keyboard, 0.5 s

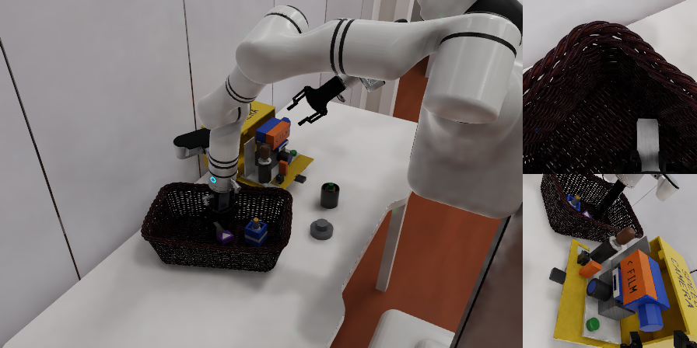R 93 572 1066, -80 54 -25, -59 -71 38, 41. L -95 705 776, -11 99 11, 81 2 58, 25. Camera 731, 0 58 81, 100 0 0

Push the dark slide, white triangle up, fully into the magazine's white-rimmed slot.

R> d5 r5 s6 k6 e2 l4 L> d1 r28 i1 x25
